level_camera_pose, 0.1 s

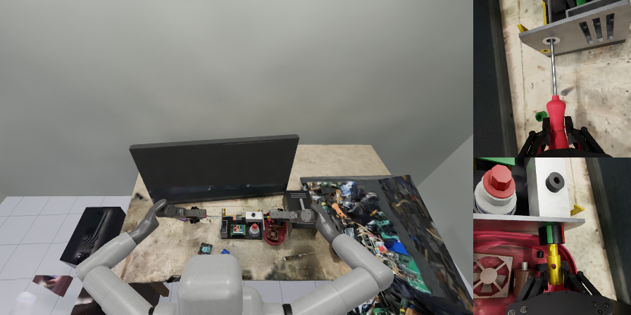R 213 1072 576, -56 74 37, 2 -44 90, 18. L -189 1070 581, 52 79 34, -1 40 -92, 20. Camera 1149, 1 72 70, 100 -1 0
R553768394444574537502456590018 L453768395552579534499540408020

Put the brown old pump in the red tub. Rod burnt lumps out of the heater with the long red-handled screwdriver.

R553768394444574537502456590000 L454767396552578534498540409000
